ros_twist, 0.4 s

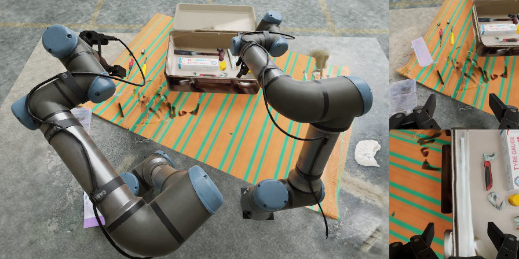R 642 -194 193, -6 34 -94, 100 -2 -7, 87. L 377 341 428, 48 2 -88, -2 -100 -3, 88. Camera -173 -10 1034, 47 3 -88, 4 -100 -1

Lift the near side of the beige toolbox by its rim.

right_twist: {linear: {x: -0.001, y: 0.000, z: 0.002}, angular: {x: 0.00, y: 0.00, z: 0.00}}
right_gripper: {position: 0.084}
left_twist: {linear: {x: 0.000, y: 0.000, z: 0.000}, angular: {x: 0.00, y: 0.00, z: 0.00}}
left_gripper: {position: 0.088}
